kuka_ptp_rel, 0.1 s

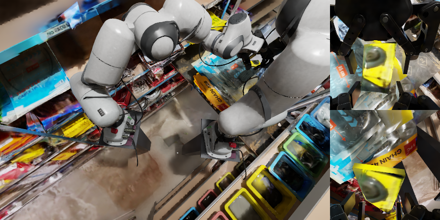R joints 23 13 -55 -127 29 107 32, 410 -458 194, -16 45 -88, -98 -17 9, 84. L joints -44 44 -19 -88 -11 160 32, 405 -427 191, 5 -57 -82, -98 -18 7, 63. Camera -189 5 887, 33 3 -94, 12 -99 1

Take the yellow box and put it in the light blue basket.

R: PTP_REL {A1 -0.35, A2 -0.14, A3 -0.46, A4 1.80, A5 -0.97, A6 -1.76, A7 0.23}
R: GRIP(84.3)
L: GRIP(23.5)
